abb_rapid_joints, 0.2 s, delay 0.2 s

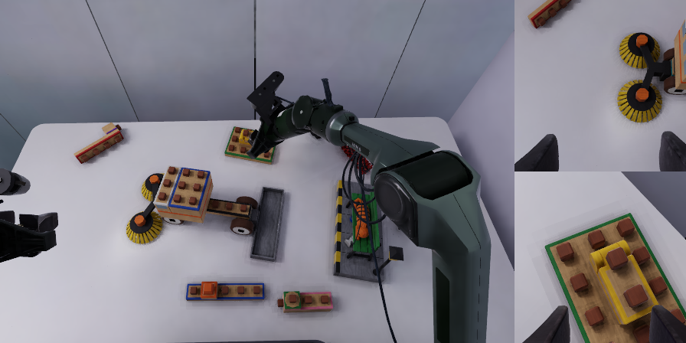R joints 22 129 -96 27 28 -53, 511 -47 98, 45 42 -79, 78 -62 12, 45. L joints -2 38 -41 1 53 -1, 209 295 274, 68 -5 -73, -6 -100 1, 59. Camera 2 -33 704, 55 -1 -83, -2 -100 0
T_ROB_R: MoveAbsJ [21.9,129.2,-96.0,27.3,27.8,-52.8], vmax, fine, tool0;
T_ROB_R: g_MoveTo 44.7;
T_ROB_L: MoveAbsJ [-2.2,37.9,-41.1,1.3,53.1,-1.1], vmax, fine, tool0;
T_ROB_L: g_MoveTo 59.0;

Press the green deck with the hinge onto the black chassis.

T_ROB_R: MoveAbsJ [13.1,143.1,-121.0,41.5,54.6,-76.0], vmax, fine, tool0;
T_ROB_R: g_MoveTo 45.7;
T_ROB_L: MoveAbsJ [-2.3,37.0,-40.7,1.5,52.1,-1.9], vmax, fine, tool0;
T_ROB_L: g_MoveTo 58.9;
